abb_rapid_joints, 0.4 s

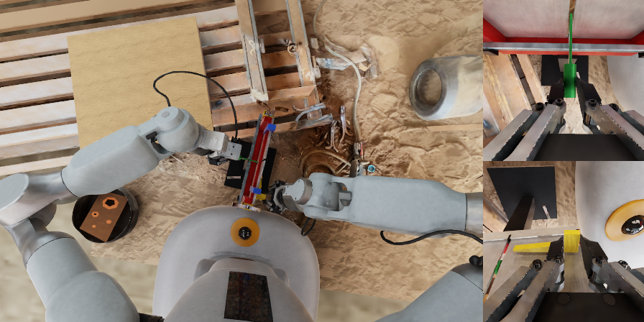R joints 37 49 -102 127 -101 39 -3, 229 -39 329, -9 33 -94, -99 11 13, 19. L joints 15 -38 34 -112 -8 42 62, 343 72 337, -5 -42 -91, -99 10 0, 16. Camera 258 37 1233, 8 1 -100, 13 -99 0
T_ROB_R: MoveAbsJ [37.0,48.9,-101.5,127.2,-101.3,38.5,-2.5], vmax, fine, tool0;
T_ROB_R: g_MoveTo 19.5;
T_ROB_L: MoveAbsJ [14.7,-37.8,34.2,-111.8,-7.6,41.5,61.7], vmax, fine, tool0;
T_ROB_L: g_MoveTo 15.8;

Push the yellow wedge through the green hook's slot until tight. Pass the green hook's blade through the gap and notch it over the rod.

T_ROB_R: g_MoveTo 0.0;
T_ROB_L: MoveAbsJ [-1.9,-36.7,54.2,-112.1,-22.5,41.5,48.5], vmax, fine, tool0;
T_ROB_L: g_MoveTo 0.0;
